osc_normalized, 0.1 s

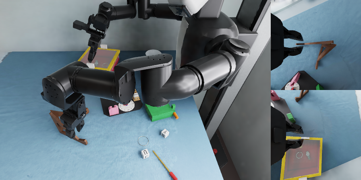R 580 -193 143, 34 -5 -94, -15 -99 0, 23. L 573 286 75, 19 -10 -98, -49 -87 0, 24. Camera 315 703 724, -1 -73 -68, -100 1 0

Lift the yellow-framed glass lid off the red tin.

[0.000, -0.012, -0.015, 0.007, 0.001, -0.023, 0.48, 0.000, 0.000, 0.000, 0.000, 0.000, 0.000, 0.47]
